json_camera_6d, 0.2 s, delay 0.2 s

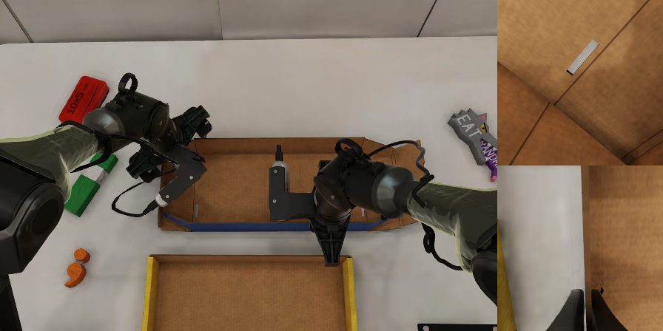R 121 97 841, 1 37 93, 0 -93 37, 3. L -127 -23 916, 11 19 97, -76 65 -4, 96. Camera 857, -2 -40 -92
{"right": {"position": [0.121, 0.097, 0.841], "rotation": [-1.000, 0.000, 0.006, 0.002, -0.928, 0.373], "gripper": 0.003}, "left": {"position": [-0.127, -0.023, 0.916], "rotation": [0.643, 0.733, -0.221, -0.757, 0.652, -0.042], "gripper": 0.096}}

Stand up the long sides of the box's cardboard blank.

{"right": {"position": [0.125, 0.107, 0.847], "rotation": [-1.000, 0.000, 0.025, 0.010, -0.917, 0.399], "gripper": 0.000}, "left": {"position": [-0.132, -0.013, 0.916], "rotation": [0.638, 0.736, -0.227, -0.762, 0.647, -0.043], "gripper": 0.096}}
